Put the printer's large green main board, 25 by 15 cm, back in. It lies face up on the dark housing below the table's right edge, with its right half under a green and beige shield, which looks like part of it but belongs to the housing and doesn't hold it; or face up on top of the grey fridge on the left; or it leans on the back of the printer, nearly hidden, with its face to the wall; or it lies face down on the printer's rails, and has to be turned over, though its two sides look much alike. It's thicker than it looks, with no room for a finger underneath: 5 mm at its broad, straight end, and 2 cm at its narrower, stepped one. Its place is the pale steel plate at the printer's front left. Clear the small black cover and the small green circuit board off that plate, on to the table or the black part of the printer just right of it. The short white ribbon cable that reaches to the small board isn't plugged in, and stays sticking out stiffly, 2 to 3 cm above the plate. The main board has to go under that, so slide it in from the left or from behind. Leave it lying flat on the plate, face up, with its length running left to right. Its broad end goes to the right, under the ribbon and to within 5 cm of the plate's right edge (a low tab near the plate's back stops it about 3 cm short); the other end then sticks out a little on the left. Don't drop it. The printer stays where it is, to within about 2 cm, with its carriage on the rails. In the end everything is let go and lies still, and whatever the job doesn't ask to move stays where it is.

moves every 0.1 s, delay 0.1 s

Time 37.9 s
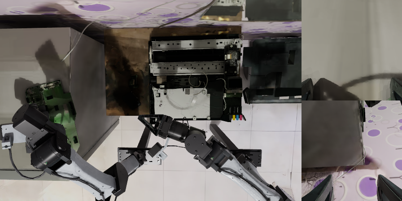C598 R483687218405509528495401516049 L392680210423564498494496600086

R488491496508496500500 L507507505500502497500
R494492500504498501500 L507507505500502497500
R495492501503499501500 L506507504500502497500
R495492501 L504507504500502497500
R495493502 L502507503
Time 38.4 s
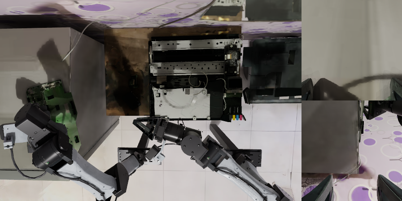C598 R480687216403507524494400508049 L393680211423563498494496600086

R496495501 L501507504
R498498501 L501507504
L500506504
L500506504
L500506504
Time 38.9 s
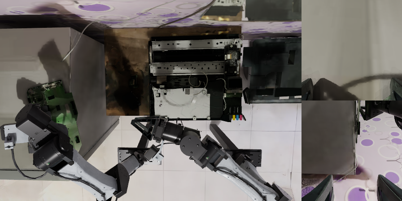C598 R479684216403506524495400506049 L394680210423564499495496600086

L500506504
L500506504
L500506504
L500506504
L500506504
L499499504
L499493504
L495483505500501503500
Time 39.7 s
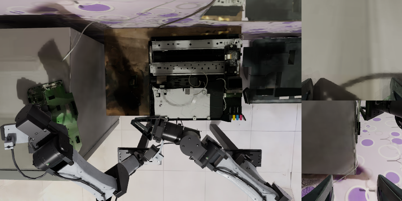C598 R479685216403506524495400506049 L394680211424565499495495600086

L491473504500500509500
R488497503500498501500 L489463499499499514500
R476494507500497502500 L488454494498499519500
R465495509500495503500 L485460482497498516500
R460496508500494504500 L484468471496498512500
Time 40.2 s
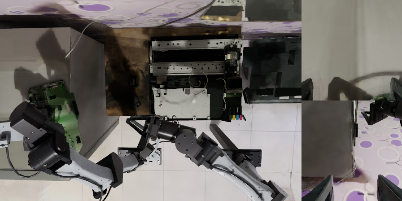C598 R475683218403505523496400506049 L393675214423564503498492600086

R465495506500494504500 L484474469497498509500
R464496505500493504500 L486474457497499507500
R463496505500493505500 L490470449498500506500
R465498504499494505500 L492469449499501506500
R466504502498494504500 L495470452499502507500
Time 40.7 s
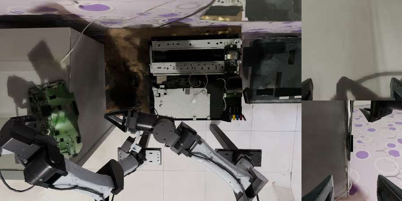C598 R458682221401500515500400503049 L388672206422562502498495600086

R469505502498494504500 L497474458498503507500
R473504501498495504500 L498477462497503506500
R478504501498495503500 L499477467497502507500
R484502500498496502500 L499479474497502507500
R487501499499497502500 L500480476497501507500
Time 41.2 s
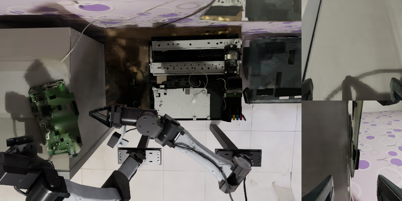C598 R445685223400497507504400503049 L387668192422562506501492600086

R488502499499498502500 L500479476497500508500
R489503499498498502500 L500479477497499508500
R489505500498498501500 L501478477497499508500
R490505501498498501500 L501478477497499509500
R490504500498498502500 L501479477497499509500
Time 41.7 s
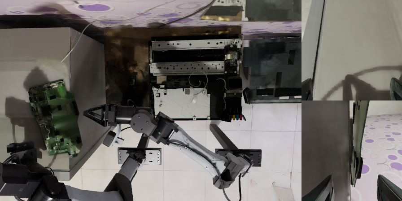C598 R440686223400495504505400502049 L387667188422562508504493600086

R491504499498498501500 L502479478497499508500
R494504499 L502479481498498508500
R497502500 L501480484498498508500
R498502500 L501480484498497508500
R498502500 L500480484498497508500
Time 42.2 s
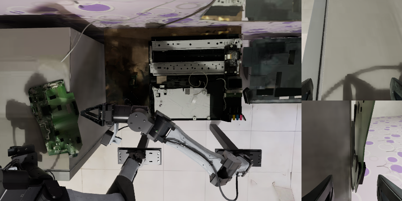C598 R438686223400494502506400502049 L387667186422562509506493600086

R498504500 L500480484497497508500
R499503500 L500480484497496508500
R499502500 L501481486498497508500
L501483489499497507500
L501489492499498504500
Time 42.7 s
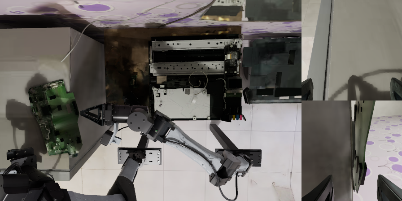C598 R438686223400494502506400504049 L387664183419558507505495600086

L500496497
L498501500
L498503501
L499503502
L498503502
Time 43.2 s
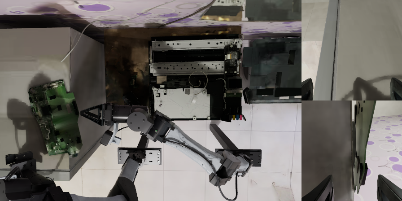C598 R438687222400494502506400504049 L388661182417555506504496600086

L499503502
L499503502
L498504502
L499504502
L499503501
L500502501
L500502501
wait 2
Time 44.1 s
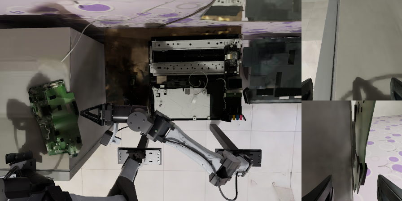C598 R438687222400494502506400504049 L387662182417556505504496600086

hold
R493497501
R487494501
R488493501500500499500
R489492500
R491490501
R491491502
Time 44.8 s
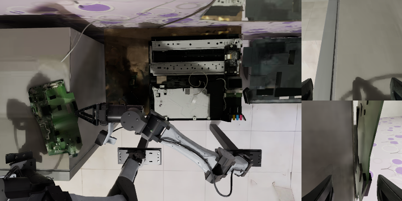C598 R433686222400495500505400505049 L387662182417556505504496600086

R494494503
R494495503
R493495504
R492495504
R492495503
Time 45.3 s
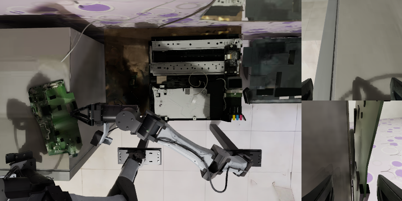C598 R430685222400495499505400505049 L387662182417556506504496600086

R495496504
R498496504
R501495504
R501495504
R501495504501503500460
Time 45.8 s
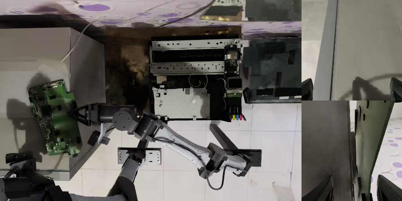C598 R428686222400495499505400505049 L387662182417556506504496600086

R501495504501503500460
R501496503501502500474
R501499502501501500488
R500498502501501500489
R500498501501501500489
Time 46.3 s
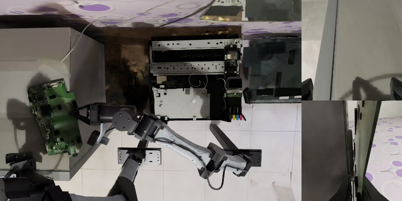C598 R428685222400496501504400505012 L387662182417556506504496600086

R501498501
hold
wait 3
R503492500
R506486500
R513480500
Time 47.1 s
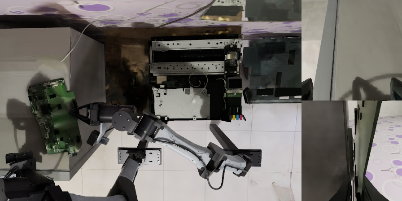C598 R428685223400497502503400505012 L387662182417556506504496600086

R519475500
R531473500
R542470499
R549470502501501504490
R550470504502503505490
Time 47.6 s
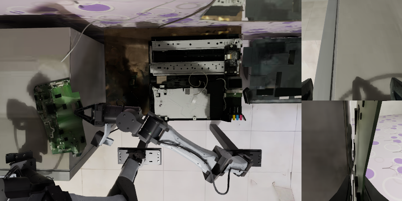C598 R434684223400499503501400505012 L387662182417556506504496600086

R559474502501507503490
R568477502500512502490
R578476502500518501490
R583473505501523501490
R581478510501528499490
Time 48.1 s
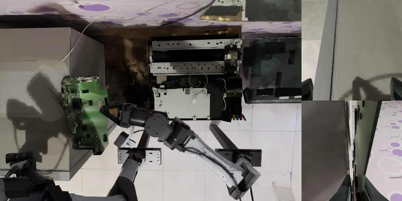C598 R457682225401502517499400505012 L387662182417556506504496600086

R577487515500531497490
R563511523498533495490 L512497514501506501500
R552530529496534493490 L524495527501512502500
R543546528493534491490 L543492543502520503500
R540551522493534491490 L554488550503525505500
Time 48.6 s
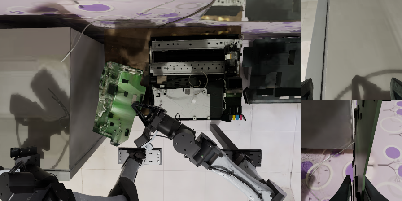C598 R481686231415511552492401507012 L392663188419557513513496599086

R540544512494535493490 L560491552503528505500
R540535503496535496490 L560497551502529504500
R544520499498536500490 L559505551499529502500
R548512500499537503490 L558510552498529501500
R548506502499538506490 L558510553499531501500
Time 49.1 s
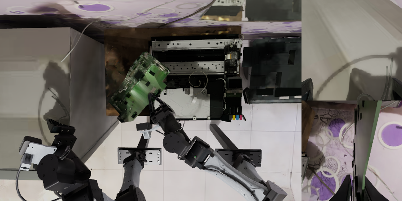C598 R492708233446527580479404519012 L418662213430553548553494584086

R546506504498539508490 L560508552500533502500
R541516504496538506490 L566508548500537502500
R535526504495538504490 L570510544500539501500
R526533504497536503490 L565525537494538500500
R522533503500535503490 L558539532489537500500
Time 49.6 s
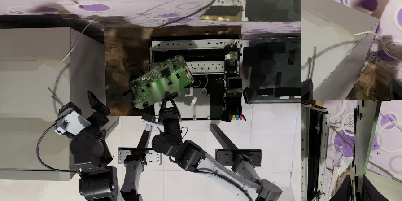C598 R507720232488537592479408534012 L443668234459553574585493552086

R516536503503532506490 L543557530482532500500
R511539503506530510490 L532566531478527499500
R506535503508524513490 L523575532475523498500
R503530503508519514490 L519582530474520498500
R501511503509513513490 L516584521473518497500
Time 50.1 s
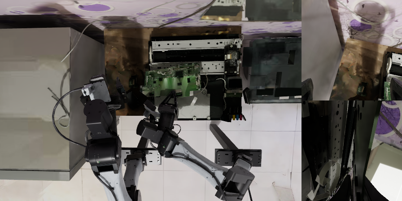C598 R512741231520542589482413545012 L455689245484571569597498525086

R499497503508508511490 L514583514473517496500
R499489503508506509490 L511571508476515496500
R499488502507504507490 L509560503480512496500
R500489502506503505490 L506534501489509497500
R501491501505503504490 L504516500494506498500
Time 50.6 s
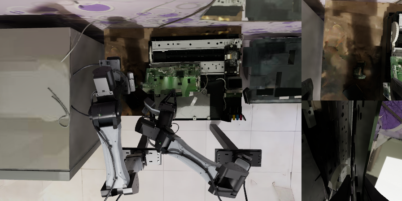C598 R512746231525541588493410543012 L459722251500592539600497507086

R501491501504502503490 L502506500498504499500
R500493501503502502490 L501504501498503499500
R500495501 L500504502
R500496501 L500504502
L499503502
